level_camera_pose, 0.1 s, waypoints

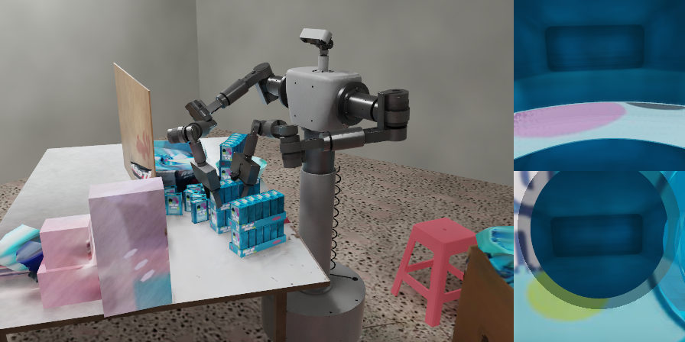R -178 785 1789, 24 96 13, 49 0 -87, 87. L -84 790 1843, -25 97 -6, -48 -6 88, 88. Camera 922, 0 34 94, 100 0 0
R456696697524596513549500413087 L479697711475597494452494588088

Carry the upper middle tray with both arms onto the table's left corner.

R456696697523596513549500413084 L479697711475597493453494588047
